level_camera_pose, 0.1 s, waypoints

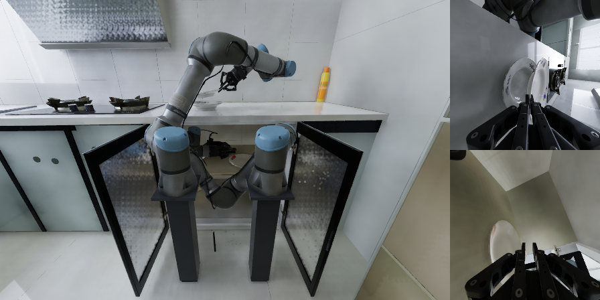R 56 418 1008, 96 9 27, 17 -93 -32, 20. L -33 35 1009, -78 63 0, -63 -78 0, 4. Camera 146, 0 38 93, 100 1 0
R514605502596509527517407468020 L492509502422563500437422500004

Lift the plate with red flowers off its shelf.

R504613510590530532541415467020 L492509502422563500437422500000
